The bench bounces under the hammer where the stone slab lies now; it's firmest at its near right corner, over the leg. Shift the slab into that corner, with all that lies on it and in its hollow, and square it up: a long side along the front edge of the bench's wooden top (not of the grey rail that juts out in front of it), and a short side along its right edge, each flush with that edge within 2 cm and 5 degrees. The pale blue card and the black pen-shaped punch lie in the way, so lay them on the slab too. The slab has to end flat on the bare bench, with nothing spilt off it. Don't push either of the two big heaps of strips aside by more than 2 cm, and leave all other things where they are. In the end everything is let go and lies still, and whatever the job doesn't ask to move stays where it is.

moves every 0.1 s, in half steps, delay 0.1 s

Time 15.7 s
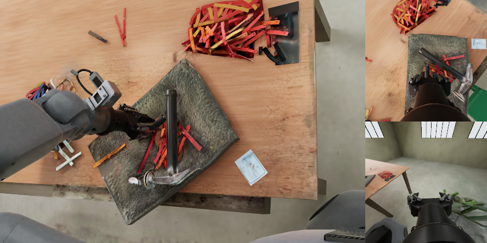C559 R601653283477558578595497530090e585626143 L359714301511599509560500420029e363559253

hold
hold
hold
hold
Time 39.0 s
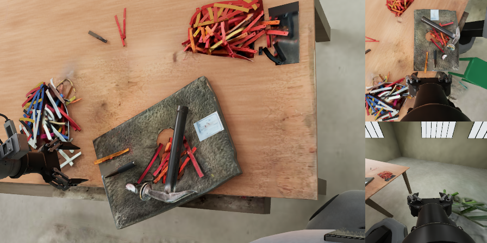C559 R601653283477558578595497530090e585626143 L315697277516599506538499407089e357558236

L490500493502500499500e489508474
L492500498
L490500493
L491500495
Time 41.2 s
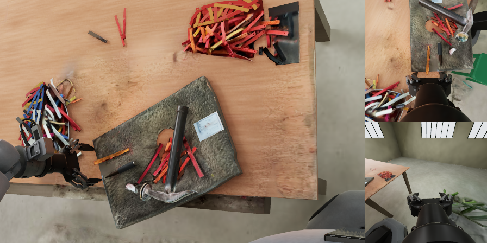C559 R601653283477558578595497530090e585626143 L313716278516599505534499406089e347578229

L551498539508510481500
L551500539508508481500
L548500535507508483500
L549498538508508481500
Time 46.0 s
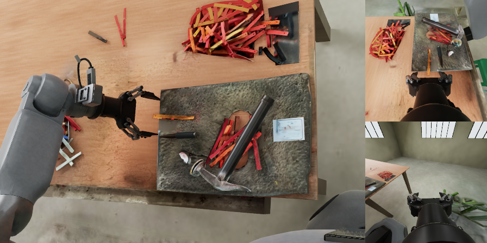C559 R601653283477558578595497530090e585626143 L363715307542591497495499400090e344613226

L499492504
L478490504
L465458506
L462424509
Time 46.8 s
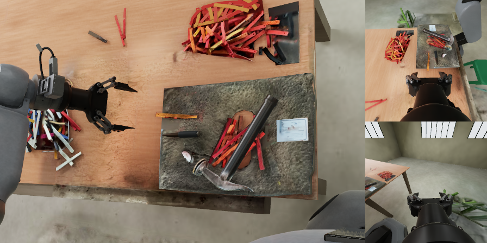C559 R601653283477558578595497530090e585626143 L356694308544590498494501400090e343602225

L507504498
hold
hold
hold
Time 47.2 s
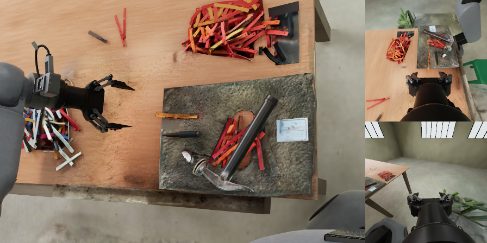C559 R601653283477558578595497530090e585626143 L356693308544590498494501400090e343601225

hold
hold
hold
hold
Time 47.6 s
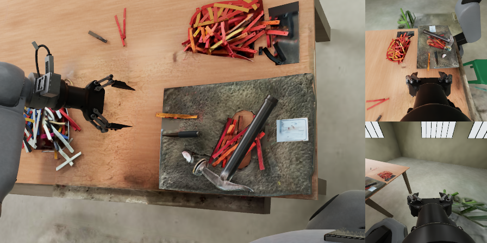C559 R601653283477558578595497530090e585626143 L357693308545590498493501400090e343601225

hold
hold
hold
hold
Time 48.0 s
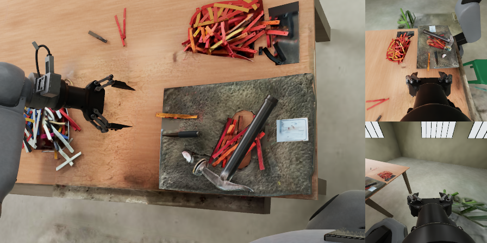C559 R601653283477558578595497530090e585626143 L357693308545590498493501400090e343601225

hold
hold
hold
hold
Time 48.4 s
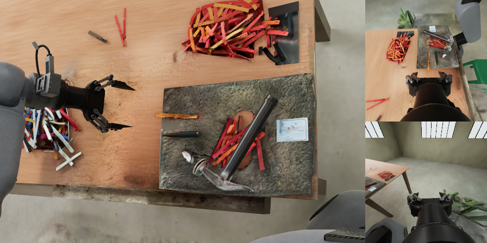C559 R601653283477558578595497530090e585626143 L357693308545590498493501400090e343601225

done
